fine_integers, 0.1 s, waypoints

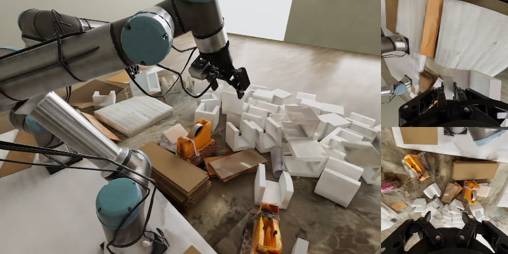R 373 -364 485, 48 -1 -88, -1 100 -2, 87. L 554 440 282, -22 -57 -79, 84 30 -45, 26. Camera -148 -710 754, 61 59 -54, 70 -72 0
37307,-36377,48521,-250,26402,-233,8729,55386,44032,28224,15179,24325,-9539,2647

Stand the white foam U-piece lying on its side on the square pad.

37307,-36377,48525,-250,26401,-233,8730,48339,52946,27017,18658,23329,-4777,39
